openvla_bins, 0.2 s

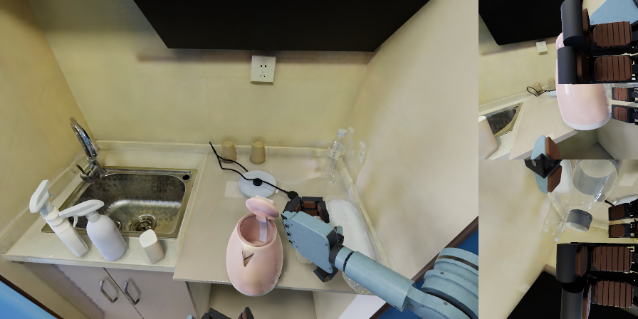R 205 147 569, 74 -35 57, 66 54 -53, 86, tips -76 -61 117, -98 -159 118, -74 -172 114, -14 -81 60, 6 -92 53. L -59 342 491, -16 -48 86, 98 -17 8, 94, tips -76 62 115, -96 168 113, -72 181 110, -12 82 60, 8 92 53. Base. Camera 686, 0 -78 -63

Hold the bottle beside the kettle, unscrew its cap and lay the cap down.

127 126 127 128 128 128 156 128 128 128 128 128 128 128 128 128 128 128 128 128 128 128 128 128 128 128 128 128 167 128 128 128 128 128 128 128 128 128 128 128 128 128 128 128 128 128 128
